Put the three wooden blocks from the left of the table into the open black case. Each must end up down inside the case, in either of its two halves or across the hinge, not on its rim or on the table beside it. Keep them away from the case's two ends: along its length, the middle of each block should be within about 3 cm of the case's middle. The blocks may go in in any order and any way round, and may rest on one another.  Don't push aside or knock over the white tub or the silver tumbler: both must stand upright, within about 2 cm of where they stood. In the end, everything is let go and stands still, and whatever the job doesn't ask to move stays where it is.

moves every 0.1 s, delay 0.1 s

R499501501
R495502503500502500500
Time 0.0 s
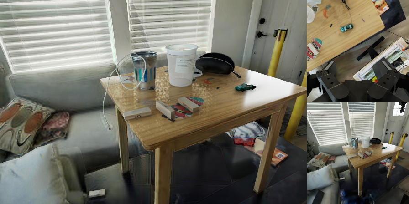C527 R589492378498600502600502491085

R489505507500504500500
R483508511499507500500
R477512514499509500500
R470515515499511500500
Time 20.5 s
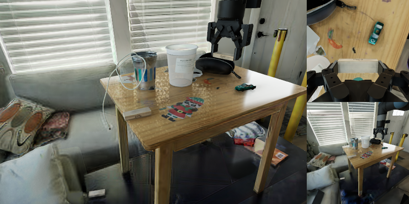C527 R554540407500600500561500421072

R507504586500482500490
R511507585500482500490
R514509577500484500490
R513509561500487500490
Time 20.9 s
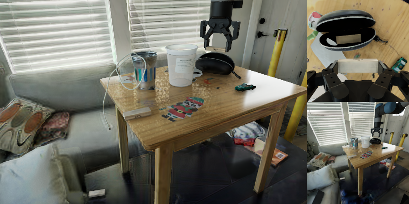C527 R558541437500600500577500437072

R509507539500492500490
R504504517499496500490
R501502505
hold
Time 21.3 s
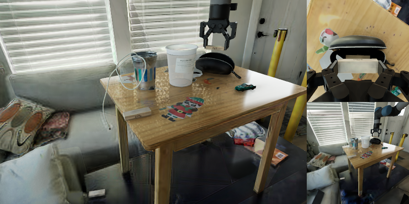C527 R561543450500600500583500445072

hold
hold
R499519503
R500553503
R502566502
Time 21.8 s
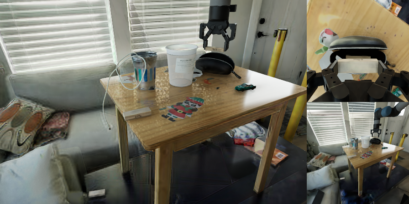C527 R561547451500600500583500445072

R502543500
R501513500
hold
hold
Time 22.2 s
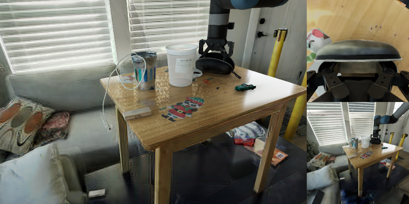C527 R561561451500600500583500445072

hold
R500500500500500500514
R500500500500500500513
R500500500500500500513
R500499500500500500506
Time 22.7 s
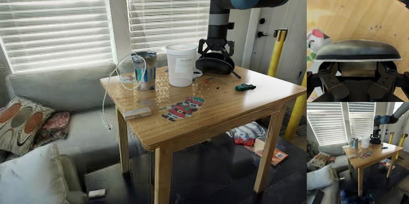C527 R561561451500600500583500445082

R500493500
R500487500
R500482500
R499481501
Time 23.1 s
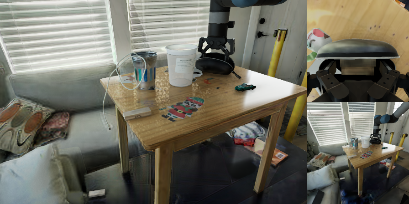C527 R562559451500600499583499445085

R499480501
R499485501
R500485501
R499484501
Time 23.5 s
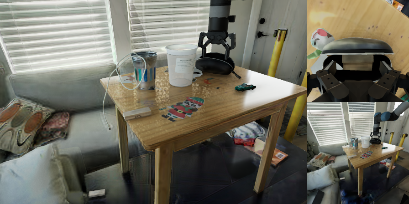C527 R562554451500600499583499445085

R499479501
R499479501
R499479501
R499485501
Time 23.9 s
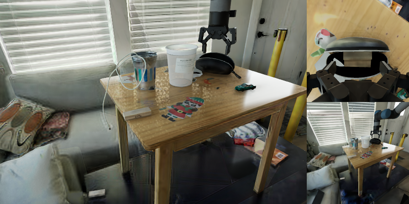C527 R562549451500600499583499445085

R499490501
R499495501
R499495501
R499495501
R499496501
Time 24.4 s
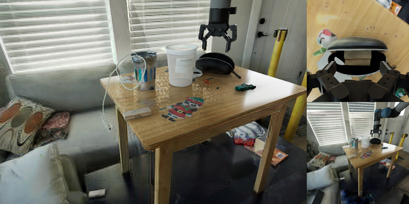C527 R562547451500600499583499445085

R499497500
hold
hold
hold
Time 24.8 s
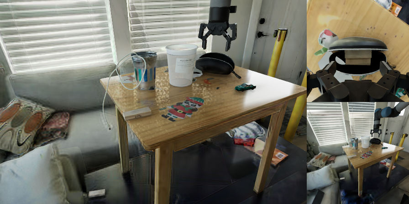C527 R561545451500600500583500445085

hold
R477481482500494500500
R431439437500481500500
R437444443501483500500
R428428416501477500500
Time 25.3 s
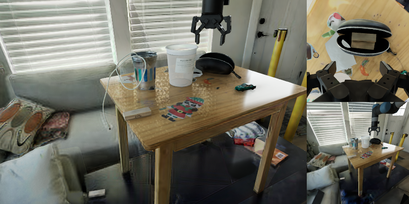C527 R548534440500600499590500456085

R447442425500481500500
R457451437500484500500
R491488484500496500500
hold
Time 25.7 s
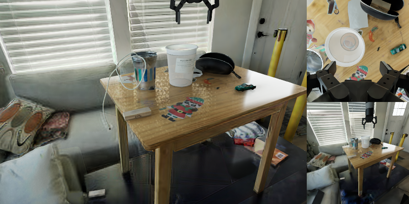C527 R530515417500600500597500475085

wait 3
R487510493500497500500
R455533471500488500500
R417564437500477500500
R396589402500468499500
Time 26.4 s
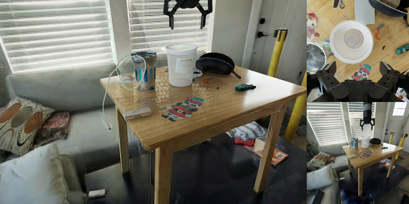C527 R525519414500600500598501480085

R432564428500478499500
R441564419500478499500
R450562417499479500500
R452563412499479499500
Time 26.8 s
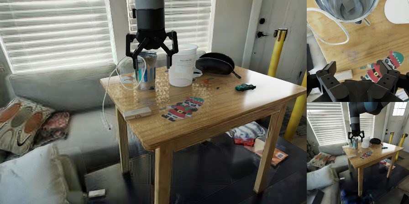C527 R496542387500600501599500510085

R482530458499490499500
R497510488
R501504499
R501504499
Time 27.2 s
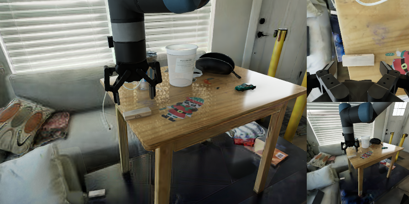C527 R483557366500600500596500529085

R501504499
R501502499
hold
hold
